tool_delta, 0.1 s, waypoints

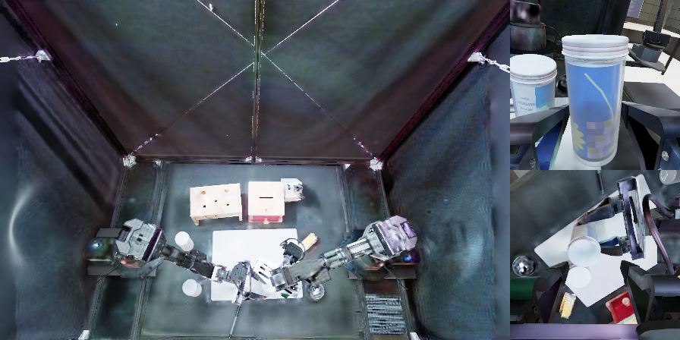R 70 1005 100, -15 99 4, -85 -14 51, 63. L 64 1124 86, 94 20 -26, -23 -19 -96, 48. Camera 1237, 2 89 45, 100 -2 0

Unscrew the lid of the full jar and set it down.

R514489499513493537500 L518506516498515519457
